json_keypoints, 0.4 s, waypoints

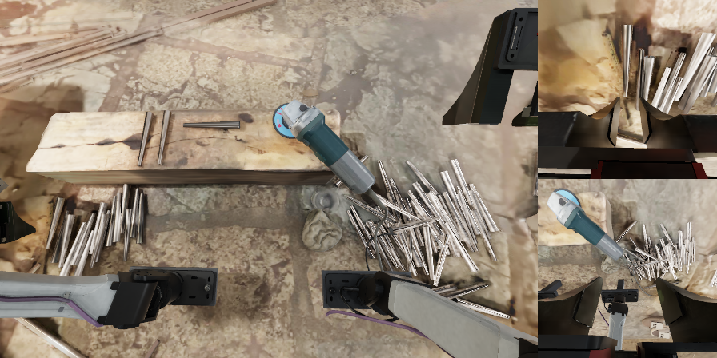R 273 -279 457, 47 -2 -88, -2 -100 1, 87. L 125 682 98, 32 0 -95, 0 -100 0, 31. Camera 113 4 703, 27 1 -96, 2 -100 0
{"right": {"points": [216.7, -276.3, 563.4, 273.8, -225.3, 456.6, 272.0, -332.3, 458.2]}, "left": {"points": [86.3, 681.4, 211.9, 124.8, 656.2, 98.1, 124.7, 707.6, 98.3]}}

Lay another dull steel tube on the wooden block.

{"right": {"points": [216.6, -276.3, 563.5, 273.6, -225.3, 456.7, 271.9, -332.2, 458.3]}, "left": {"points": [87.9, 692.2, 127.0, 128.3, 664.8, 14.4, 129.9, 716.8, 14.3]}}
